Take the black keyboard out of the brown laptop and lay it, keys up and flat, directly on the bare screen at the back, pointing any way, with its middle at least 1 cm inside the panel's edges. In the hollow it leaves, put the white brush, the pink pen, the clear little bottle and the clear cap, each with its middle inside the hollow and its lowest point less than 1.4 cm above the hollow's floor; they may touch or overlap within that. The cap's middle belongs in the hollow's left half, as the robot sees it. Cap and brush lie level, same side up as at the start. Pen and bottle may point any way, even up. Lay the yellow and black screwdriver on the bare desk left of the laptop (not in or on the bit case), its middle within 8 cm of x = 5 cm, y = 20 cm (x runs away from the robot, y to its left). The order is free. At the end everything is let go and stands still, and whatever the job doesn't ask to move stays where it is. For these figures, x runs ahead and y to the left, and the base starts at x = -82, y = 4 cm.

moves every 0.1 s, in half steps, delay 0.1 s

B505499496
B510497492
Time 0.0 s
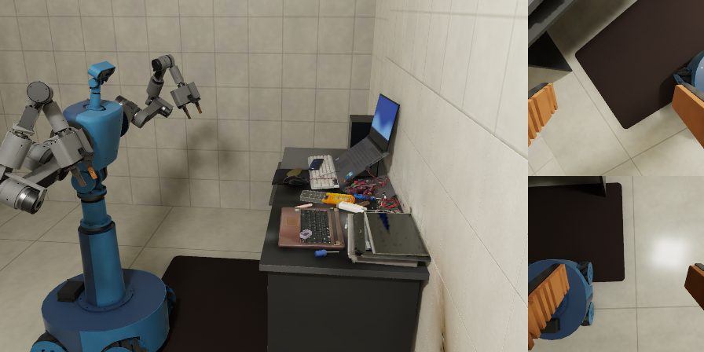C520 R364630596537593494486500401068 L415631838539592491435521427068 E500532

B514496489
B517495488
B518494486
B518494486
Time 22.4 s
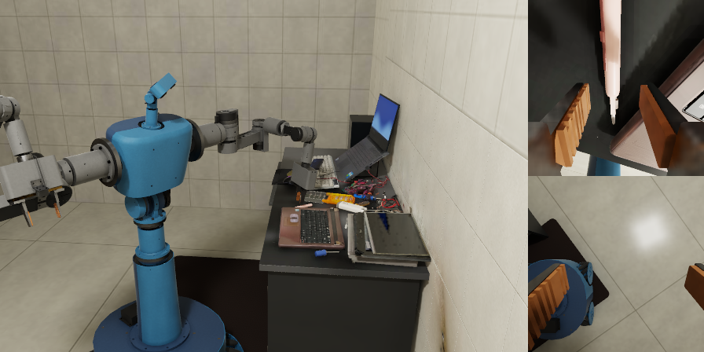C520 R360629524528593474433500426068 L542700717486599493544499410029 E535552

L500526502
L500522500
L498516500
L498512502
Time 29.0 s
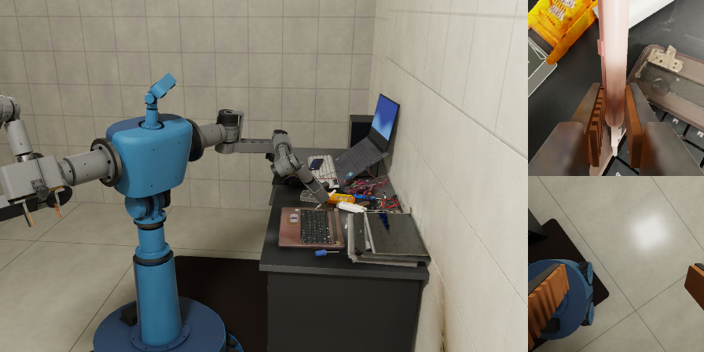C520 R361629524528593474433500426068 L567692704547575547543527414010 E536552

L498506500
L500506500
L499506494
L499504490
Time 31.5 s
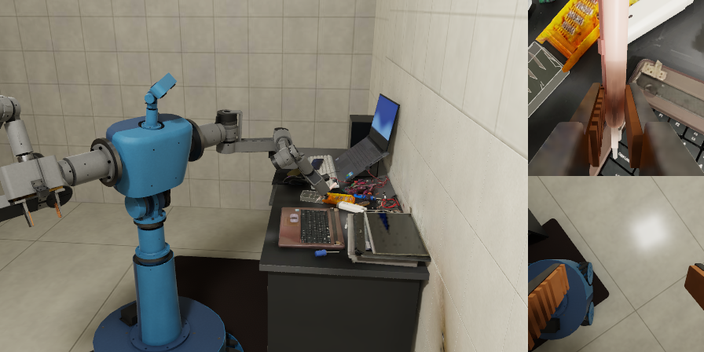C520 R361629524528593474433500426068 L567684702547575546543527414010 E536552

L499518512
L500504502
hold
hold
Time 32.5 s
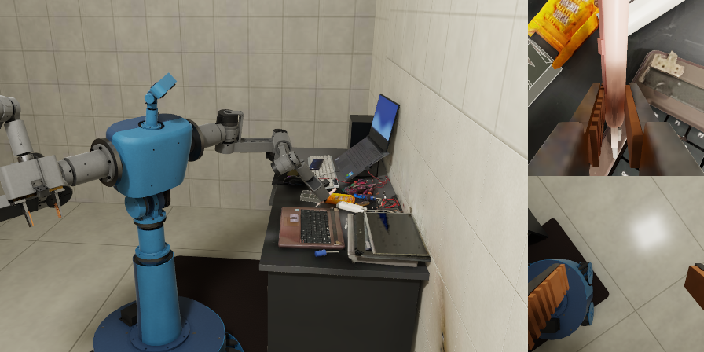C520 R361629524528593474433500426068 L567690705547575546542527413010 E536552

hold
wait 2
L502504500
L502508500
L500510500
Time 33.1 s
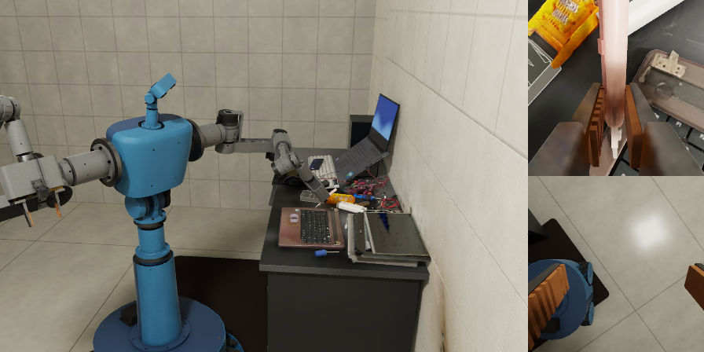C520 R361629524528593474433500426068 L567691705547575546543527414010 E536552

L500510500
L502510500
L502510500
L500508496
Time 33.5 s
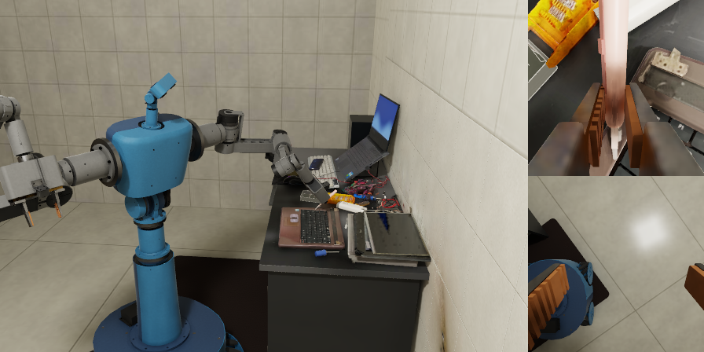C520 R361629524528593474433500426068 L568693705547575547543527414010 E536552

L499504490
L499502486
L499500486
L499500494
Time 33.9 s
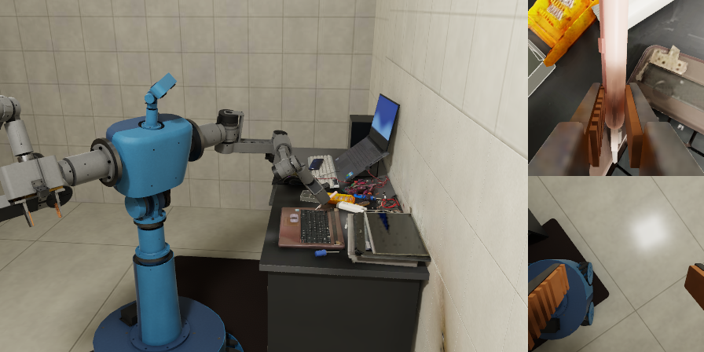C520 R361629524528593475433500426068 L568694704547575547543528414010 E536552

L500500502
L501498506
L501498506
L500502504
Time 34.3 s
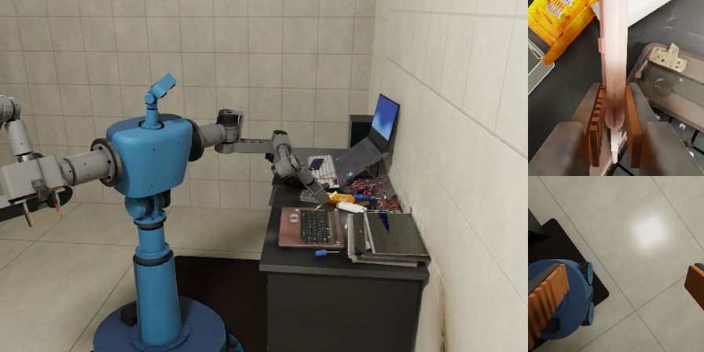C520 R361629524528593475433500426068 L568694705547575547543527414010 E536552

L500506500
L500506498
L500506498
L499504494
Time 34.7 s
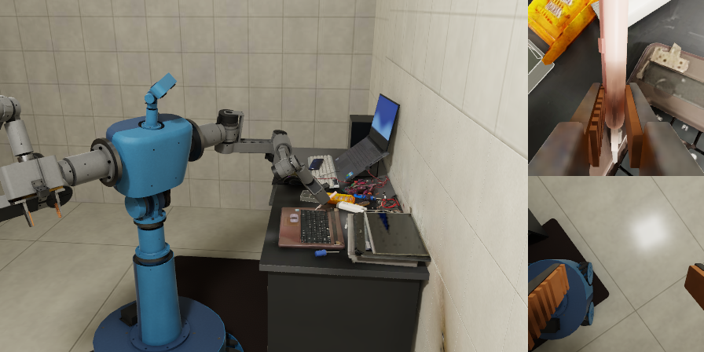C520 R361629524528593475433500426068 L568694705547575546543527414010 E536552

L499502490
L499500488
L501500488
L501494492
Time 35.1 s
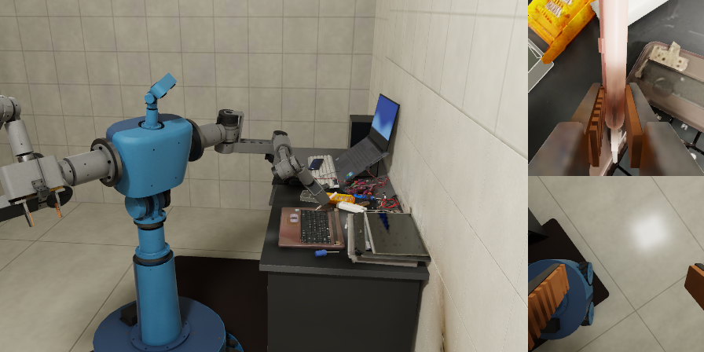C520 R361629524528593475433500426068 L568694704546575548543528414010 E536552

L499490494
L499488494
L499486494
L501486494
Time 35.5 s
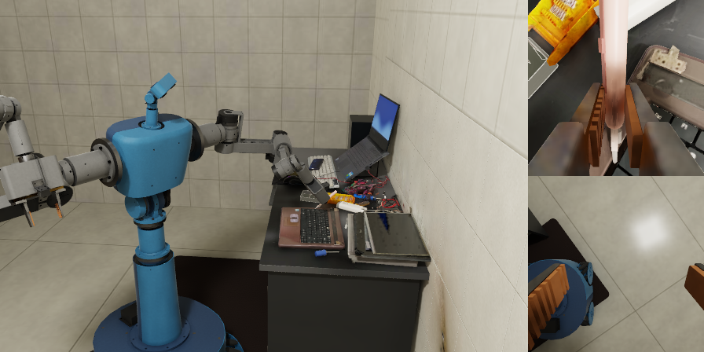C520 R361629524528593475433500425068 L567692704546575548543528414010 E536552

L501486492
L499482492
L499480492
L501478492
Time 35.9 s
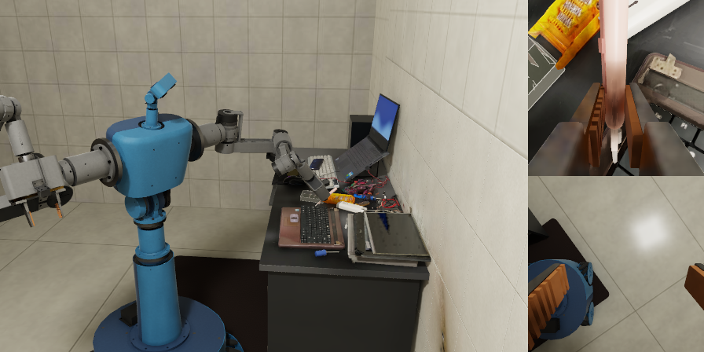C520 R361629524528593475433500425068 L567688704546575548543528414010 E536552

L501478492
L501480492
L499480492
L499488494
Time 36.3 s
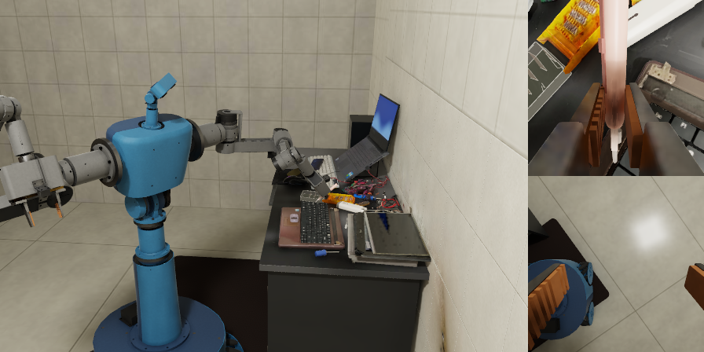C520 R361629524528593475433500425068 L567683704546575548544528414010 E536552

L501496494
L501500494
L501502494
L499502494
L500500496
L502500496
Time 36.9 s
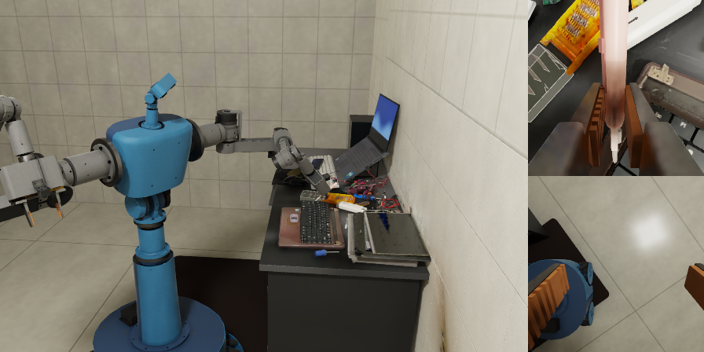C520 R361629524528593475433500425068 L567683703546575548543528414010 E536552

L501502494
L501502494
L500500496
L499500494
L501502494
L502502496
L492500497
L484500498
L482500500
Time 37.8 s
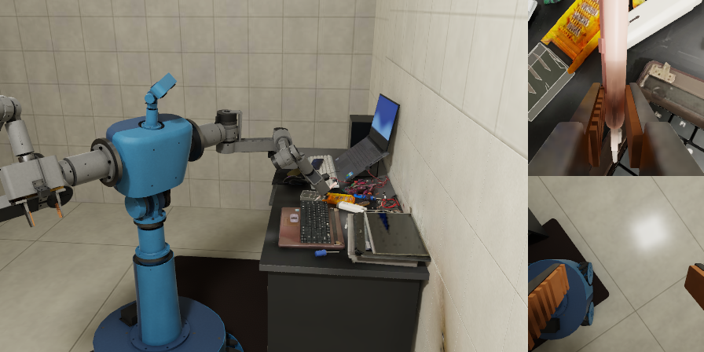C520 R361629524528593475433500425068 L566683704546575548543528414010 E536552

L482500500
L482502498
L482502498
L480500500
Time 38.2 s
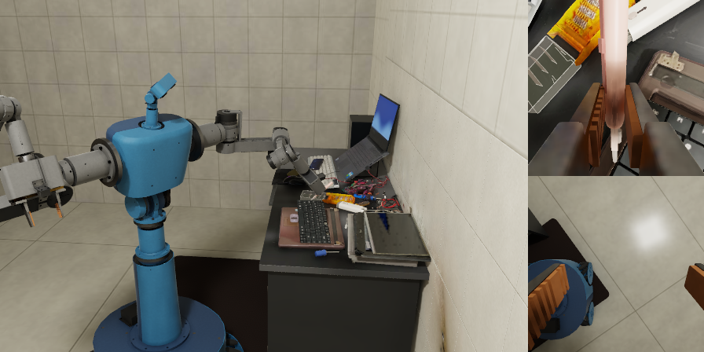C520 R361629524528593475433500425068 L562683705546575548543528414010 E536552

L480500500
L482502500
L482502498
L486506499
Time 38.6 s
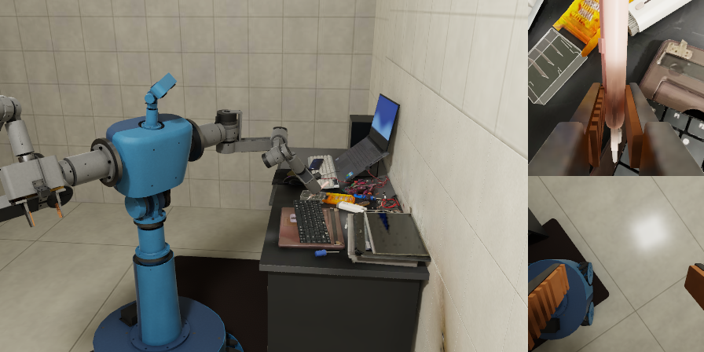C520 R361629524528593475433500425068 L557683705546575547543528414010 E536552

L490512499
L496518498
L500518498
L502518498
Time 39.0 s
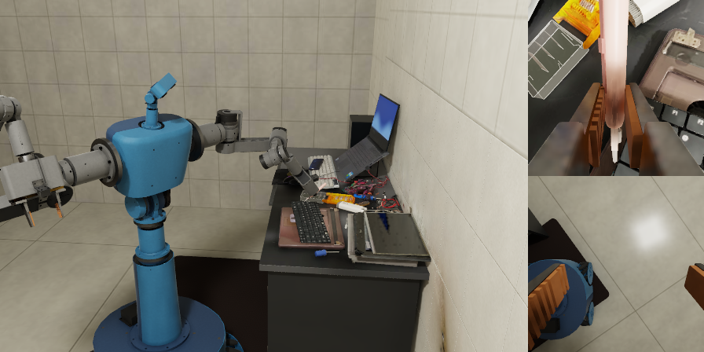C520 R361629524528593475433500425068 L556685706546575547543527414010 E536552

L502518498
L500520498
L500520496
L502510502
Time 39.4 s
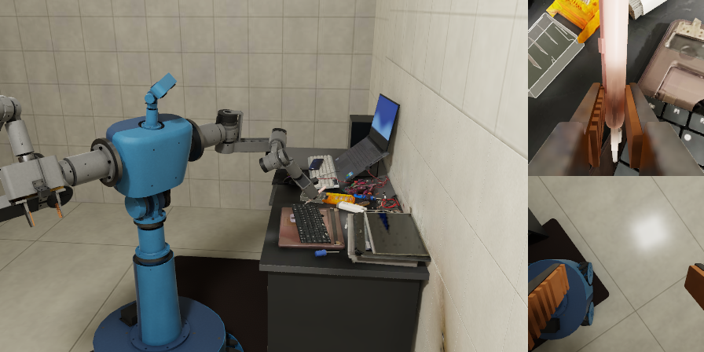C520 R361629524528593475433500425068 L556689706546575547543527414010 E536552

L503502510
L503500512
L501500512
L501498508
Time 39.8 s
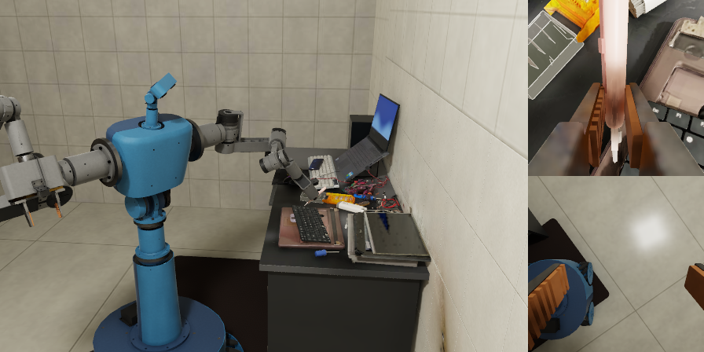C520 R361629524528593475433500426068 L556690708547575547543526414010 E536552

L502492504
L502484504
L500480502
L500480502
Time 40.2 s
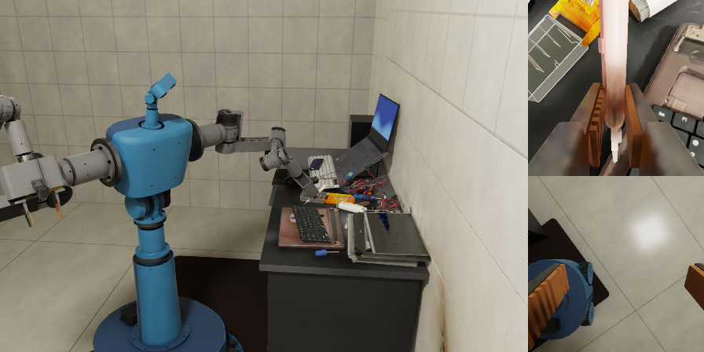C520 R361629524528593475433500426068 L557688709547575546543526414010 E536552

L500478500
L500478500
L500488500
hold
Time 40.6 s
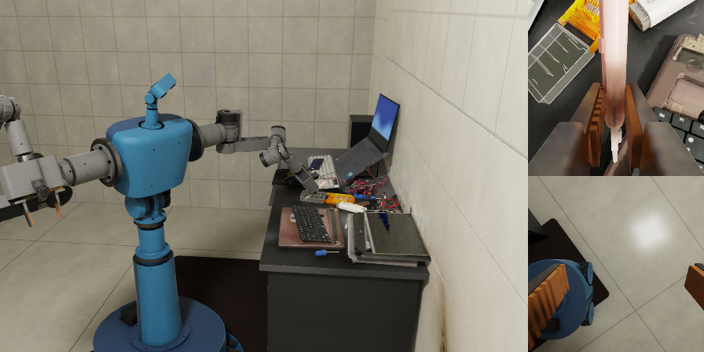C520 R361629524528593475433500426068 L556684709547575546543526414010 E536552

hold
hold
L503502492501514508490
L506504485503528514490
L506506485503532514490
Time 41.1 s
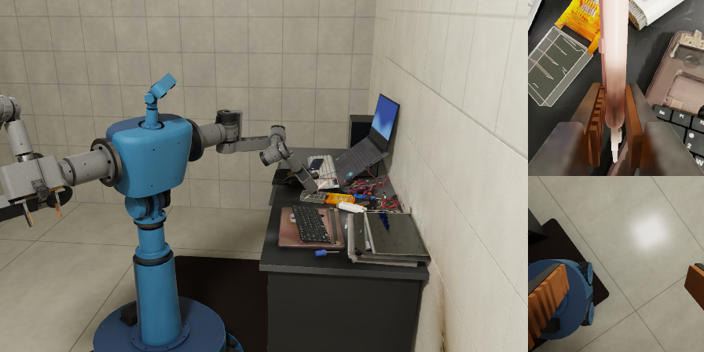C520 R361629524528593475433500426068 L557684708547577543532530410010 E536552

L506506483503532514490
L506506483504530516490
L506506485504530516490
L506506485503530514490
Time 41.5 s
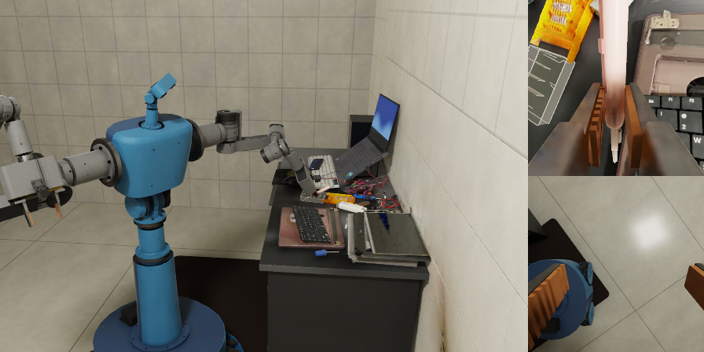C520 R361629524528593475433500426068 L558685705547581535509535407010 E536552

L506506483503532514490
L506504483504532516490
L506504485504530516490
L506506485504530516490
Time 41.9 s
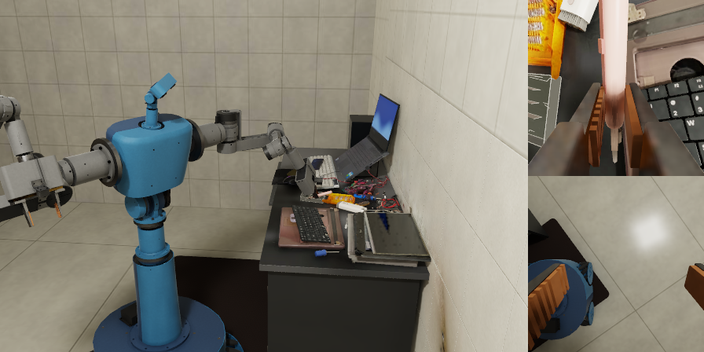C520 R361629524528593475433500426068 L559686701545586525479537410010 E536552

L506506485504530516490
L506506483501530514490
L504506483501530514490
L504506485504532516490
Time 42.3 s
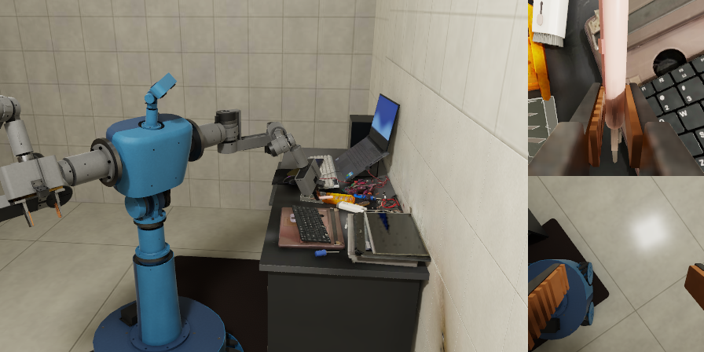C520 R361629524528593475433500426068 L560688698540590517454536419010 E536552

L506506485504532516490
L506506483504530516490
L504504483504530516490
L504504483503530514490
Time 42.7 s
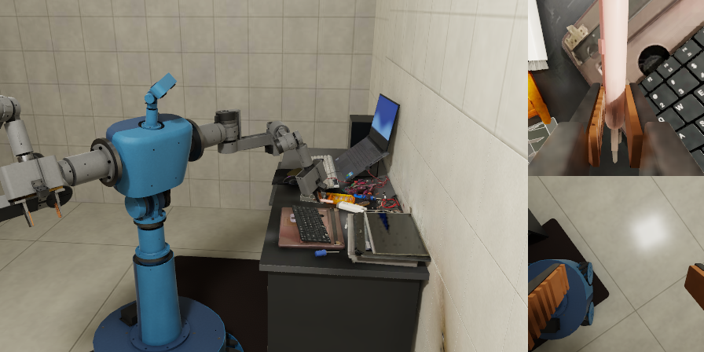C520 R361629524528593475433500426068 L561689695533594512434532431010 E536552

L504506483503530514490
L504506483504532516490
L506506483504530516490
L506506483504530516490
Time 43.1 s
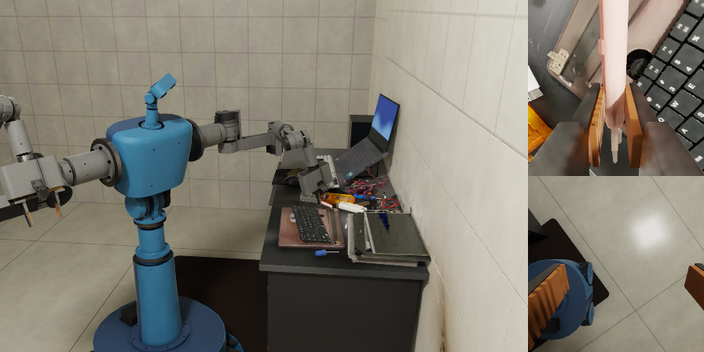C520 R361629524528593474433500426068 L563690692523597508415524453010 E536552

L504506483504532516490
L504504483504530516490
L504504485504530516490
L504506485504532516490
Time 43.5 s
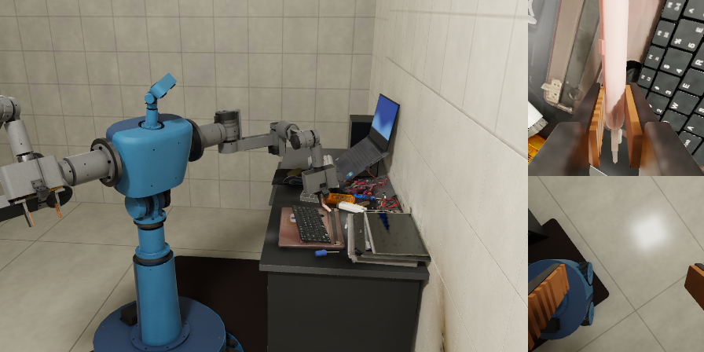C520 R361629524528593474433500426068 L564691688513599506404514475010 E536552

L502506486503530514490
L502506486503530514490
L503508488506532515490
L503510490503524514490
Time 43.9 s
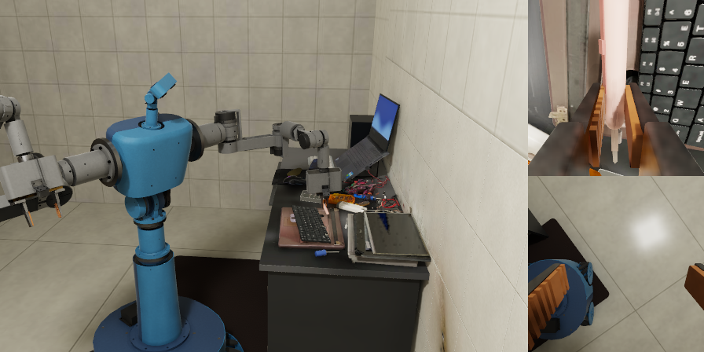C520 R361630524528593474433500426068 L565692686504600507400504500010 E536552

L503512488503518510490
L501518492502510504490
L501524494
L502526498
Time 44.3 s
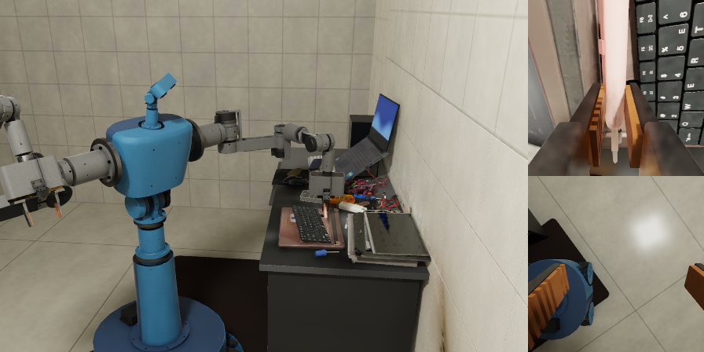C520 R361630524528593474433500426068 L565696684501600508400500508010 E536552

L500526498
L500520500
L500516500
L500508500500500500514
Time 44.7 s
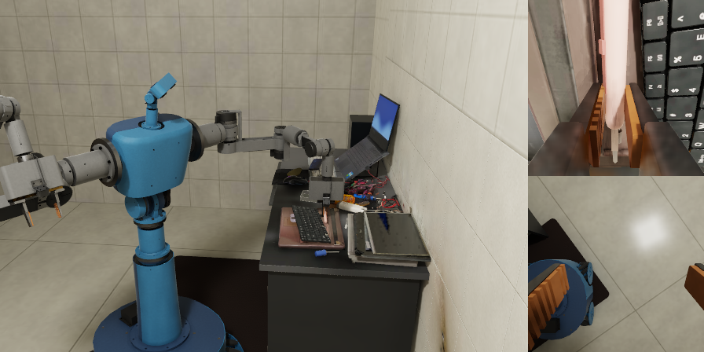C520 R361630524528593474433500426068 L565700684501600508400500508010 E536552

L500502500500500500509
hold
hold
hold
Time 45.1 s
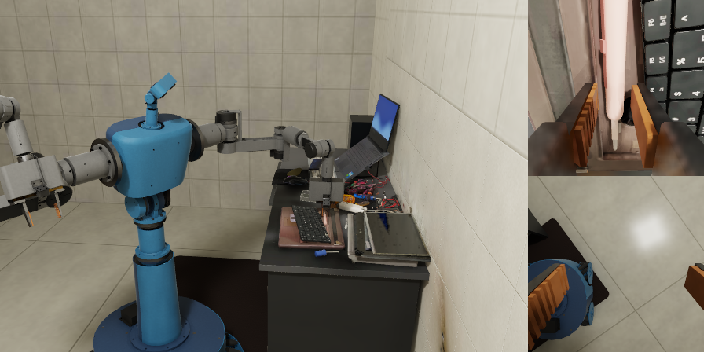C520 R361630524528593474433500426068 L565700684501600508400500508019 E536552

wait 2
L500490500
L500478500
L504476496497500494527
L505478493497500488527
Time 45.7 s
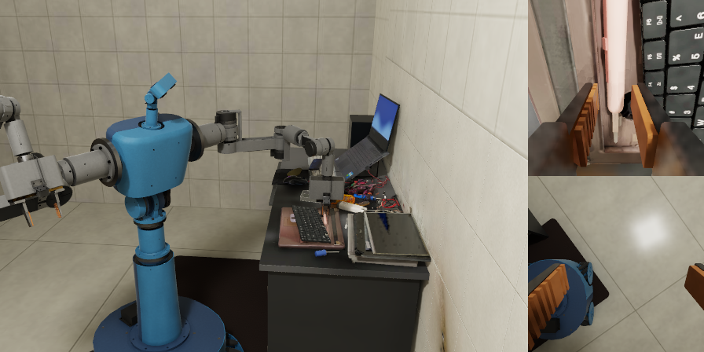C520 R361630524528593474433500426068 L565698684501600508400501508028 E536552

L509480491496500478507
L513480487495502470500
L513482487495502468500
L513482487495502470500
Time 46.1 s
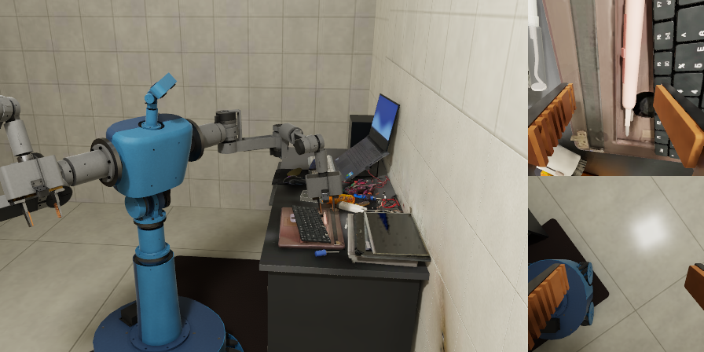C520 R361629524528593474433500426068 L567693681519598505402518508046 E536552

L513482487497502470500
L513482487495502468500
L513482487495502468500
L511482487495502470500
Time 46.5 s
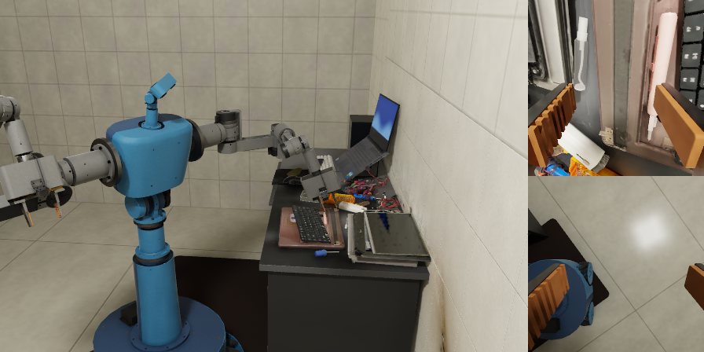C520 R361629524528593474433500426068 L570689678541591501409541508046 E536552

L511482487495502470500
L513482487497502470500
L511484487497502470500
L510482485495502470500
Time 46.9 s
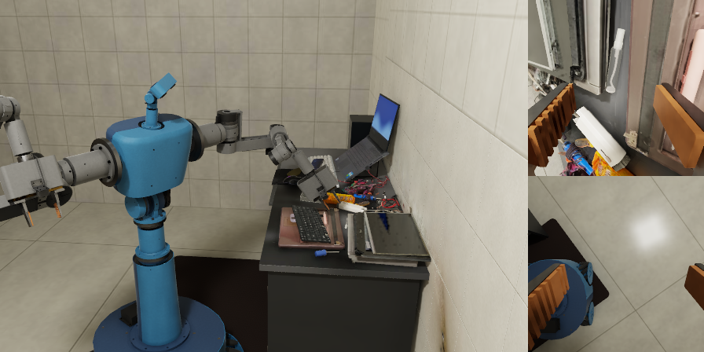C520 R361629524528593474433500426068 L573685675563578497422563507046 E536552

L510482485495502470500
L511482487495502470500
L505490493498502482500
hold
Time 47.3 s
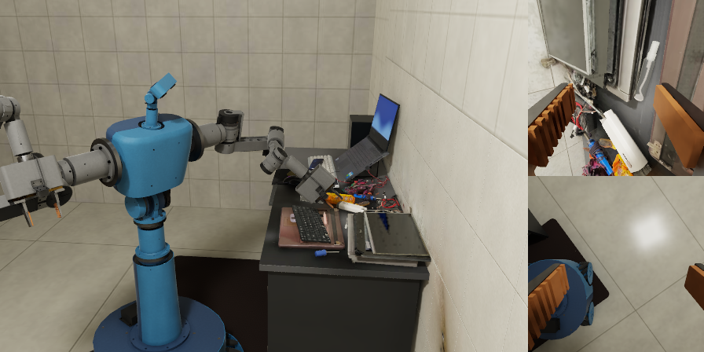C520 R361630524528593474433500426068 L575681673575565494435576505046 E536552

hold
hold
hold
L498504498502500500500
L489510495508498495500
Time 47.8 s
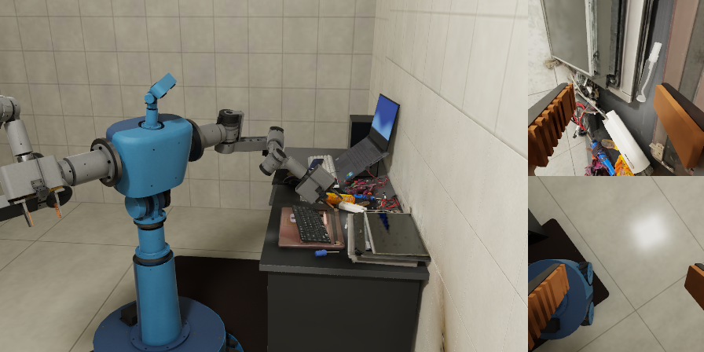C520 R361630524528593474433500426068 L575681672576565494436576506046 E536552

L475518489513498489500
L458522480514500484500
L443522474512500481500
L426516468510500479500
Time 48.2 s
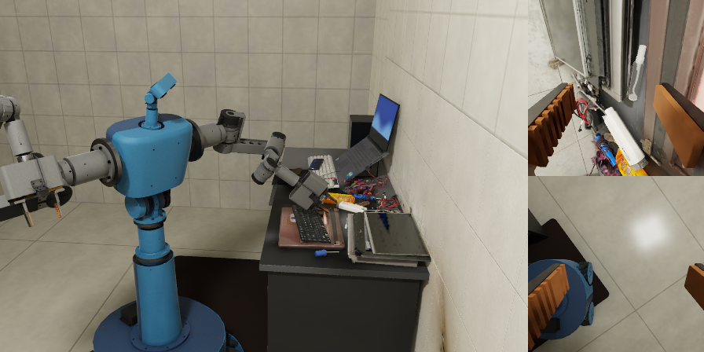C520 R361630524528593474433500426068 L569685670582557500443581512046 E536552

L410510467504498477500
L398504473496496478500
L393498481490494483500
L396494491487492487500
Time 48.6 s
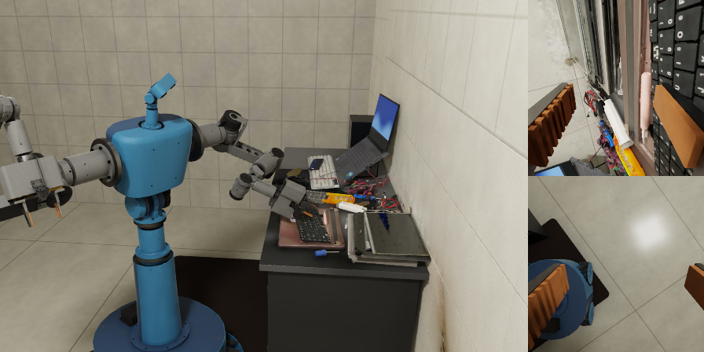C520 R361630524528593474433500426068 L547686664591542503458590509046 E536552

L407492500485490490500
L428494504485492494500
L456496503492496497500
L484498502
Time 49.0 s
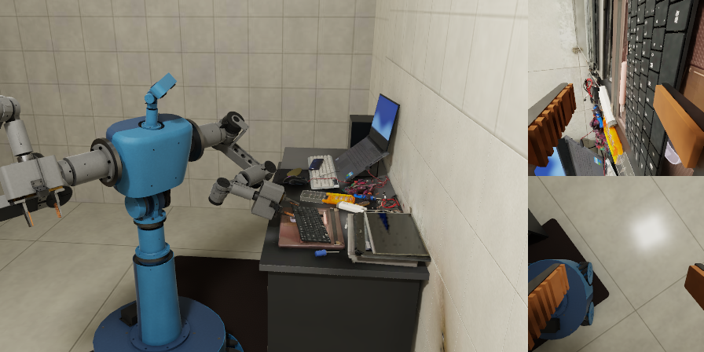C520 R361630524528593474433500426068 L532684664593537504463593498046 E536552

hold
hold
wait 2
L502510500
L504520500
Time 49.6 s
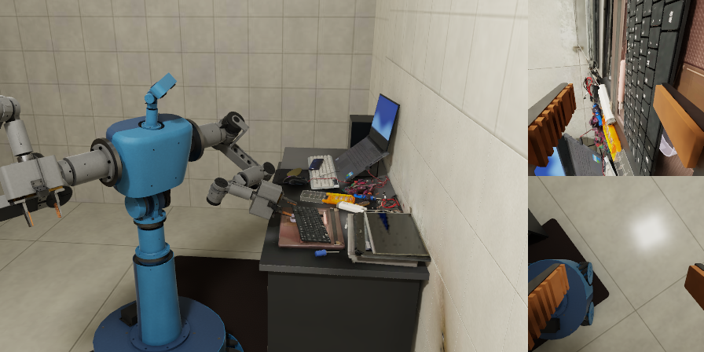C520 R361630524528593474433500426068 L532685664593537505463593498046 E536552

L506524499
L506524499
L506524499
L506524499500498500500
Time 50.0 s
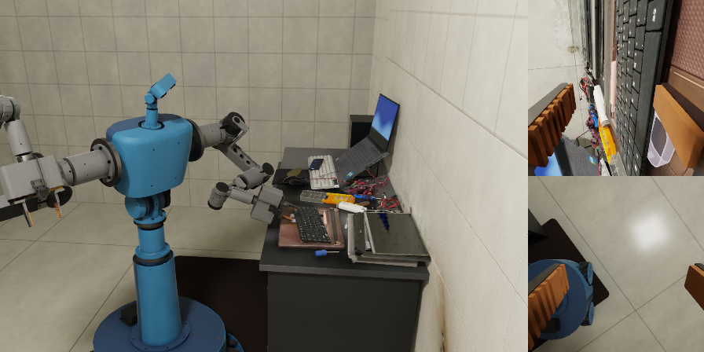C520 R361630524528593474433500426068 L533689664593537505463593498046 E536552

L506518501
L504512502
L506510499
L508508499
